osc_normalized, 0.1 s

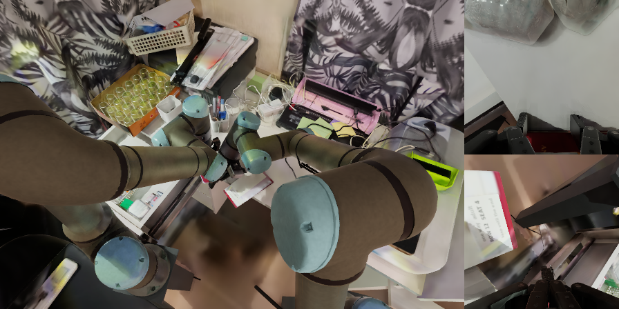R 330 178 9, -41 35 -84, -45 72 52, 0. L 432 233 11, 0 0 -100, 60 -80 0, 54. Camera -10 20 873, 49 11 -87, 22 -98 0

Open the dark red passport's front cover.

[0.002, 0.003, 0.001, 0.000, 0.000, 0.000, 1.00, 0.000, 0.000, 0.000, 0.000, 0.000, 0.000, -0.22]
